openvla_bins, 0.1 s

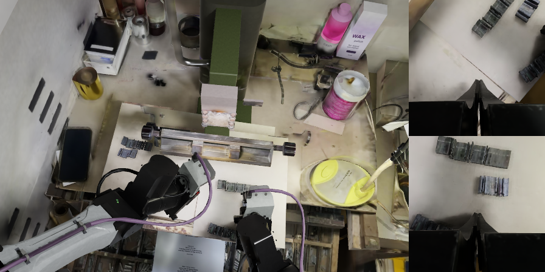R 98 205 879, -10 -43 90, 100 -5 8, 0. L -33 138 861, 63 -7 78, 53 77 -36, 0. Camera 901, 2 -43 -90

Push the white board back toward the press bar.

128 128 128 127 128 128 0 130 128 129 128 129 130 0
